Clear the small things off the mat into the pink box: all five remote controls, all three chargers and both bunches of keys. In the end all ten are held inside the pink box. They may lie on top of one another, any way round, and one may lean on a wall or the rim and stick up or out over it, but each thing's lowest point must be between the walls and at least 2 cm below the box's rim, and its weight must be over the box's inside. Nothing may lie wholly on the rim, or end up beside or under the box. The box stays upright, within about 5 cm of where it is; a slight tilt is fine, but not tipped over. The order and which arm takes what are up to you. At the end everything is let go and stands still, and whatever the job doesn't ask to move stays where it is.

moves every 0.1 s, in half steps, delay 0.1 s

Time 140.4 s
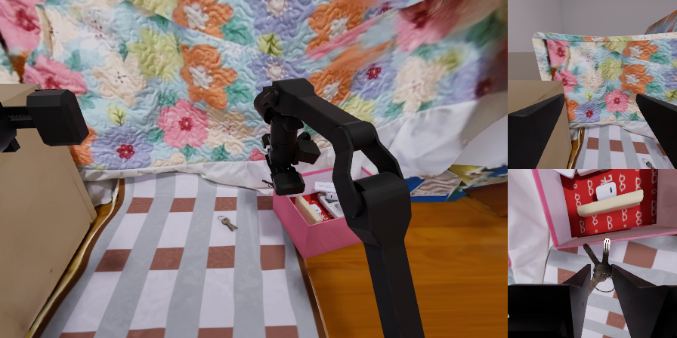C534 R517604388500598520514520403020 L423534342488497599599501512086

R510492498
hold
hold
hold
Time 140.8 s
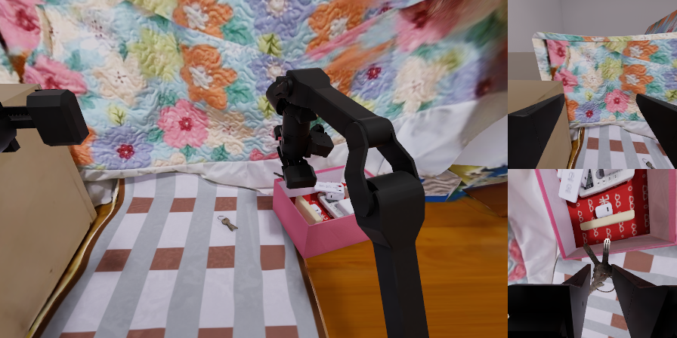C534 R520601388501598522511522403020 L423534342488497599599501512086

hold
R543538522498510492490
R626606548491530478490
R654628545487534473490
R591574518491520486490
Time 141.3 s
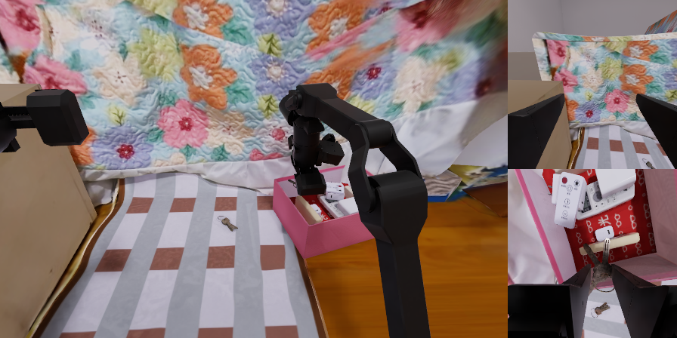C534 R535613393512598518501518402020 L423534342488497599599501512086

R520516503
R492496500
hold
hold
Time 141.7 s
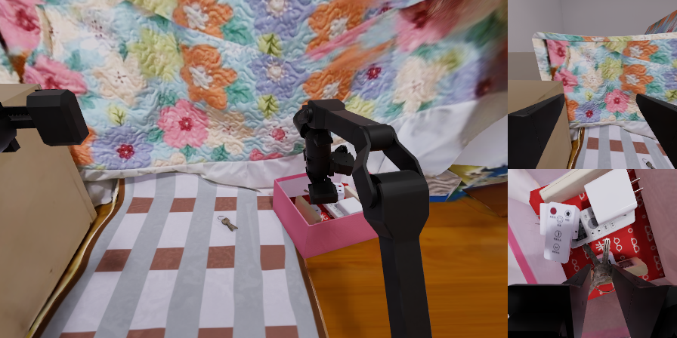C534 R542619394516598514497515401020 L423534342488497599599501512086

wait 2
R500510500
R500516500
R500518502
R500514502
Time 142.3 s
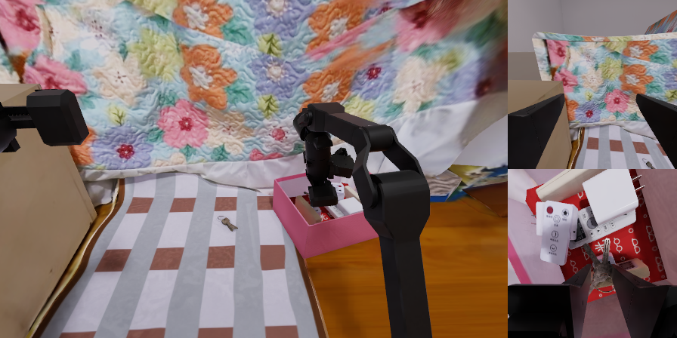C534 R542621394516598514497515401020 L423534342488497599599501512086

R500512500
R500510500500500500522
R500506500500500500522
R500494500500500500520
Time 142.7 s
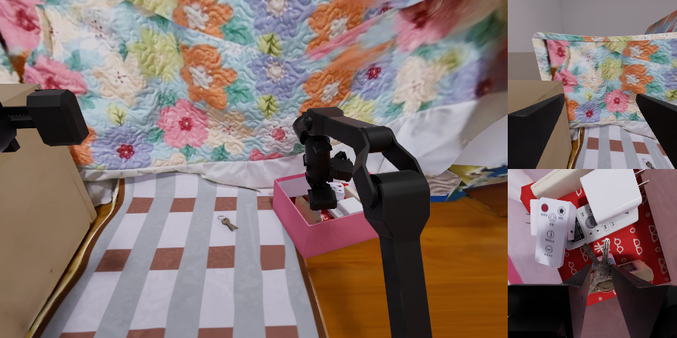C534 R542623394516598514497515401031 L423534342488497599599501512086

R500488500
R500478500
R500474500
R500472498500500500510
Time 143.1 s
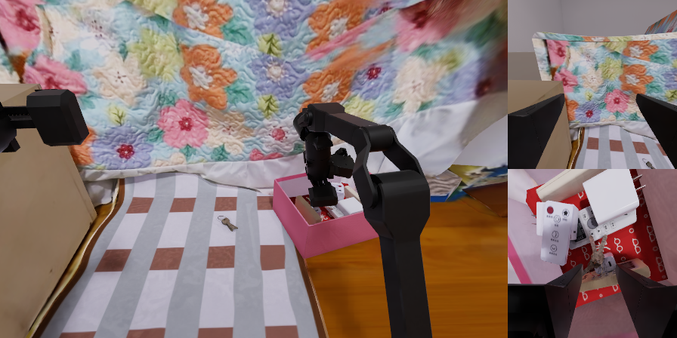C534 R542620394516598514497515401040 L423534342488497599599501512086

R500472498500500500510
R500484500
R500494502
hold
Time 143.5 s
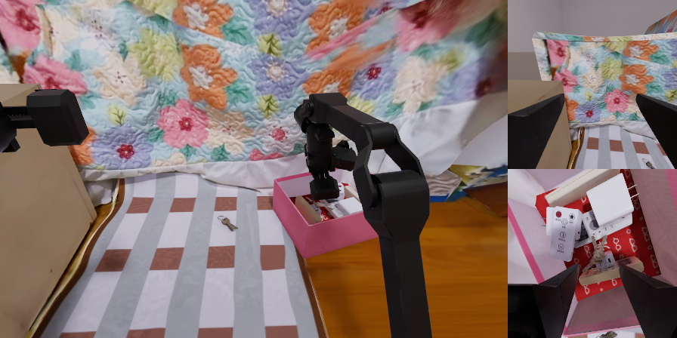C534 R542615394516598515497515401049 L423534342488497599599501512086

hold
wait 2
R498500500500496498500
R490498500500486498500
R478494499500474498500
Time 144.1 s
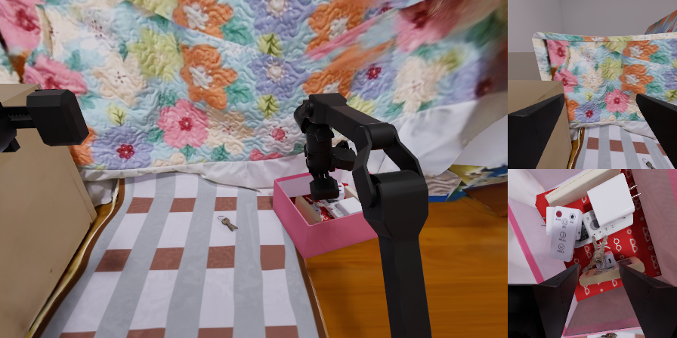C534 R542616394517598515499515401049 L423534342488497599599501512086

R464488498500460496500
R454484498498450494500
R450482496498442492500
R444482495500436492500
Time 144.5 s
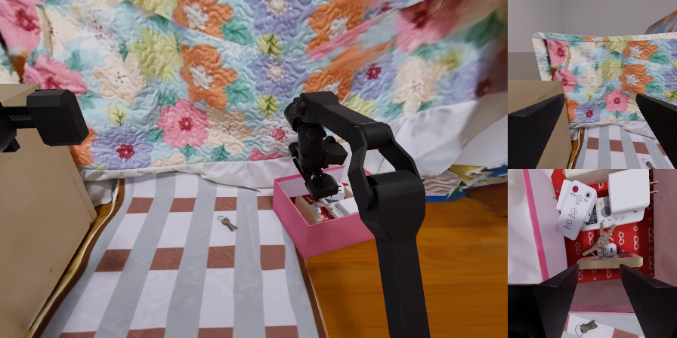C534 R535613394514597518527514405049 L423534342488497599599501512086

R440482493500432490500
R438480491500430490500
R438480489503430488500
R443482487503432488500
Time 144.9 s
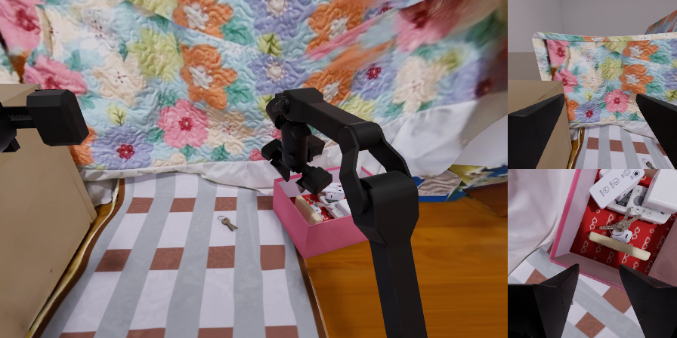C534 R524610393509597523568511428049 L423534342488497599599501512086

R447482487503438488500
R455484488502444490500
R460484490504454492500
R472490491502466494500
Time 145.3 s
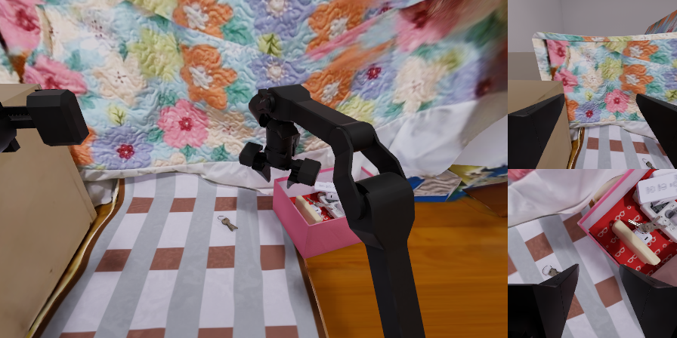C534 R515607391505596527591507459049 L423534342488497599599501512086

R482494495502480496500
R492496498502492498500
hold
hold
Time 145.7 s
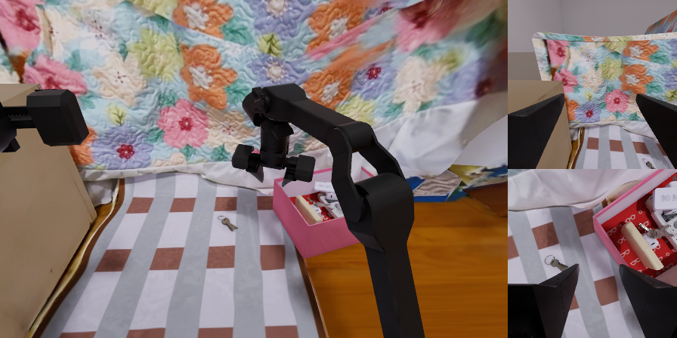C534 R511606390503596529596505474049 L423534342488497599599501512086

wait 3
R494504502500496500500
R480518507500486500500
R459536514500472498500
R441556517500456496500
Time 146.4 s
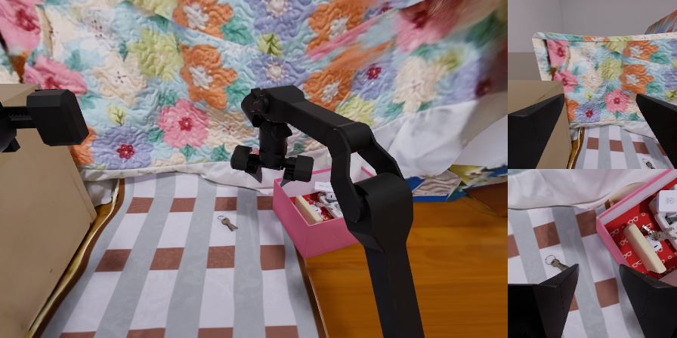C534 R509608391502596530598505480049 L423534342488497599599501512086

R429566519502448496500
R421574518504442496500
R417578512506440496500
R422576506508440496500
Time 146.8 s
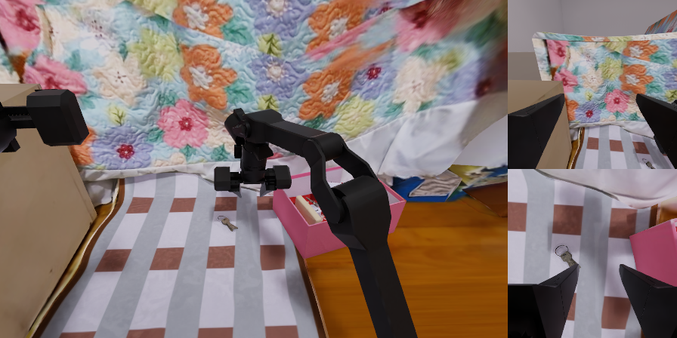C534 R497619394494595530599503511049 L423534342488497599599501512086

R428572501508444496500
R438562499508452496500
R452548498506462496500
R472528497504478498500
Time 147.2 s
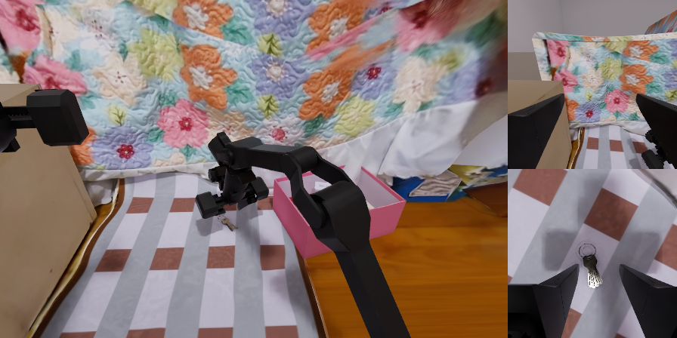C534 R481635394483594529586500551049 L423534342488497599599501512086

R490512500500492500500
hold
hold
hold
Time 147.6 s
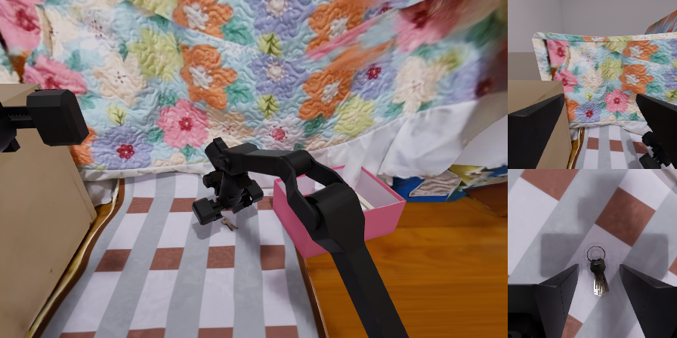C534 R479638394481594529583499556049 L423534342488497599599501512086

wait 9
R498512498
R500520498500504500500
R500520498
R498518500
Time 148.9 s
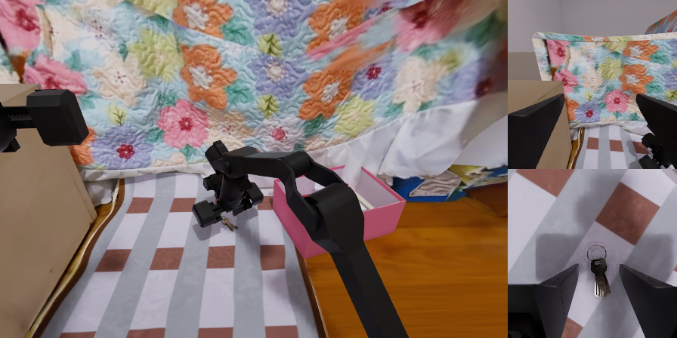C534 R479640394481594529583500555049 L423534342488497599599501512086

R498518502
R500516500
R502510500
R500508500
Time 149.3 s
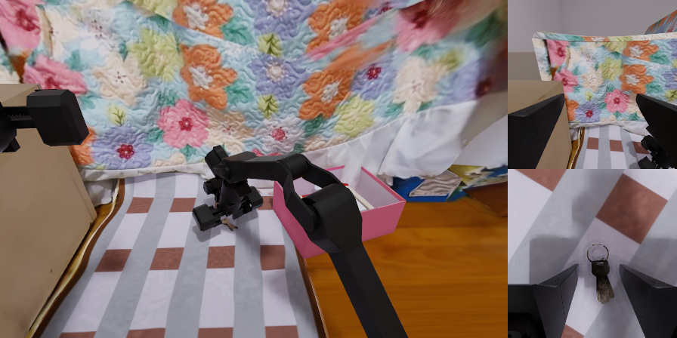C534 R479643394481594529584500555049 L423534342488497599599501512086

R500504500500500500460
R502504500500500500460
R502504500500500500465
R500504498500500498481
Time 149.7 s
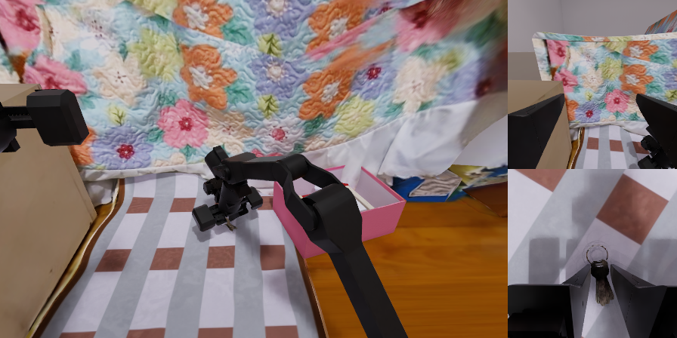C534 R479643394481594529584500555020 L423534342488497599599501512086

R500506498500500498482
R500504498500500500482
R502496498
R502488500
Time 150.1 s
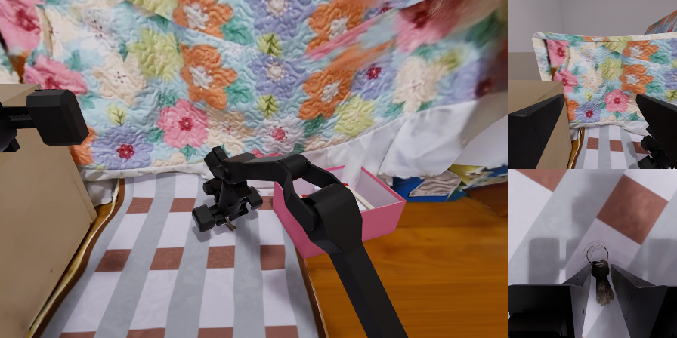C534 R478643394481594530584499555020 L423534342488497599599501512086

R500478500
R498470500
R498466500
R500464500
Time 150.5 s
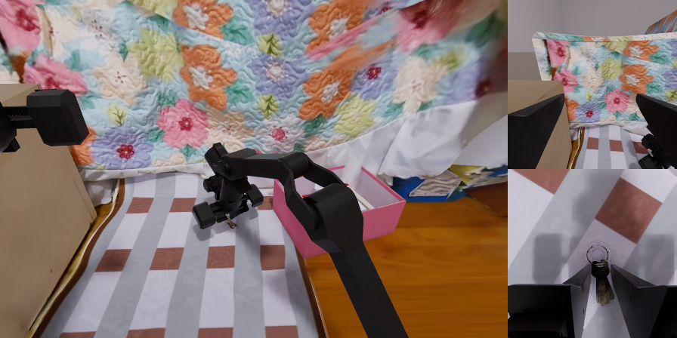C534 R479641394482594529584500555020 L423534342488497599599501512086

R500478502
R500490502
R498496500
R498496500
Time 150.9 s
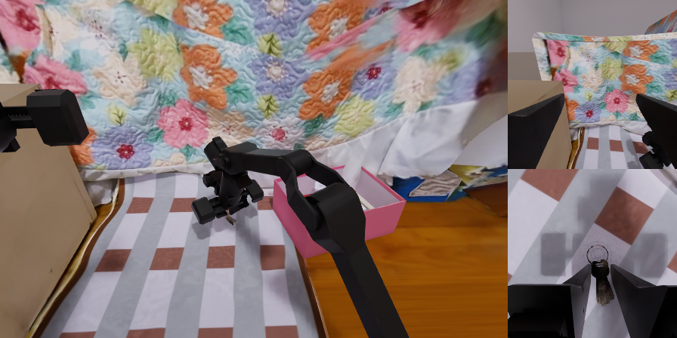C534 R479637394482594529584500555020 L423534342488497599599501512086

R498496502
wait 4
R503482488502490490490
R506448466507474476490
R508436458509468472490
R503462476507482484490
R502492494502496496490
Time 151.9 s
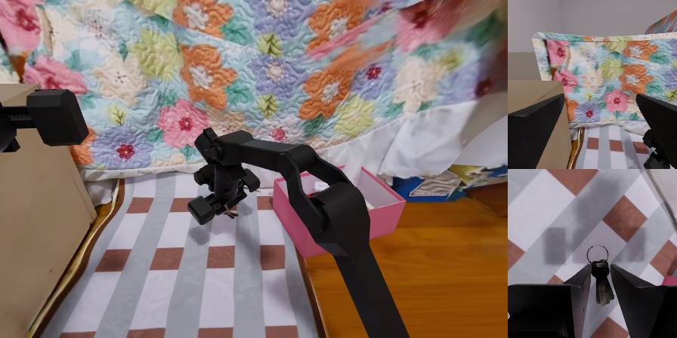C534 R479627388488595531573487567020 L423534342488497599599501512086

R504504500
R502504500
hold
hold
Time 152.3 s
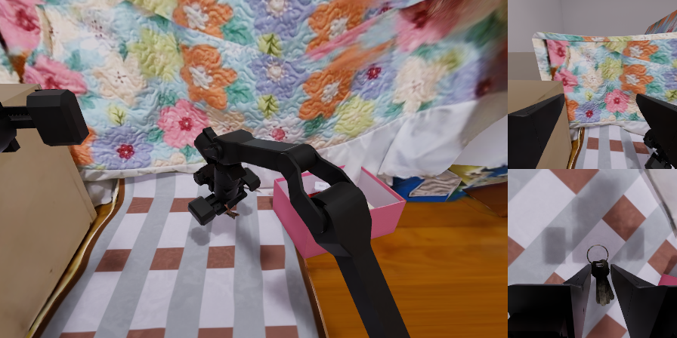C534 R480627388489594531573486567020 L423534342488497599599501512086

hold
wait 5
R512492505500498498490
R545468518502496494490
R588440536506492492490
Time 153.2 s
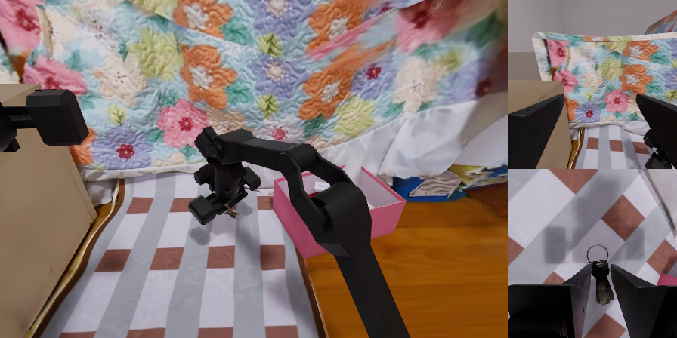C534 R481626389490595530572486568020 L423534342488497599599501512086

R626416542509490488490
R646404537509488486490
R651404523509488484490
R640412511509488484490
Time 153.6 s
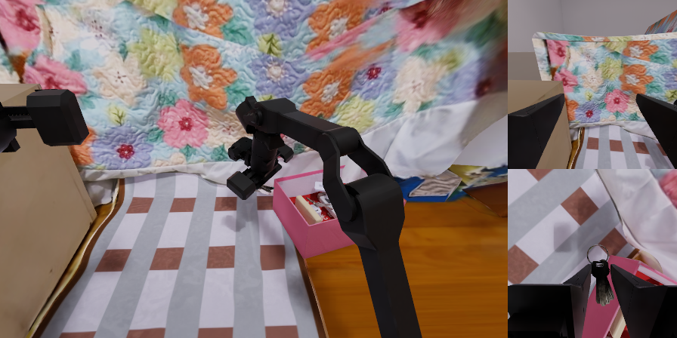C534 R506610397495594534566477572020 L423534342488497599599501512086

R614432499507492486490
R570456495504494492490
R528482497
R504496500
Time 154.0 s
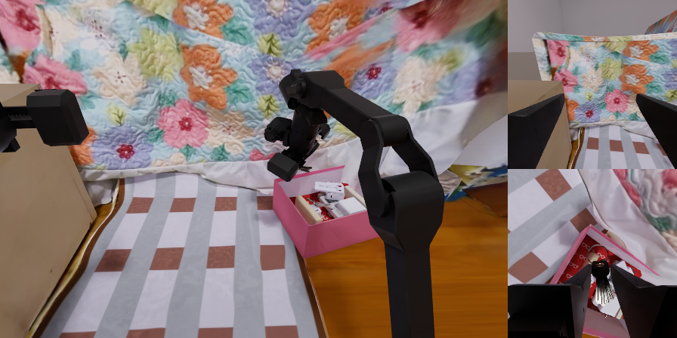C534 R526598397499593537560471575020 L423534342488497599599501512086

hold
hold
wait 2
R525520481486500493490
R573558433459498482490
